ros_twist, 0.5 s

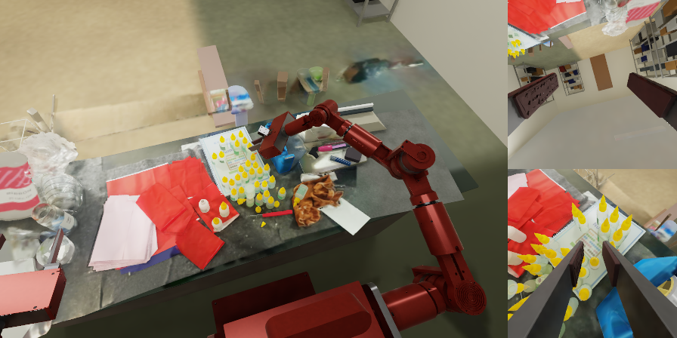R 623 -69 147, 38 53 -76, 79 -61 -3, 24. L 340 492 415, 94 1 -34, 9 96 26, 94. Camera 70 92 952, 49 -14 -86, -28 -96 0

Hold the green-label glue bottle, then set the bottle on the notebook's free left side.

right_twist: {linear: {x: 0.002, y: 0.003, z: -0.017}, angular: {x: -0.07, y: 0.05, z: -0.14}}
right_gripper: {position: 0.023}
left_twist: {linear: {x: 0.000, y: 0.000, z: 0.000}, angular: {x: 0.00, y: 0.00, z: 0.00}}
left_gripper: {position: 0.094}
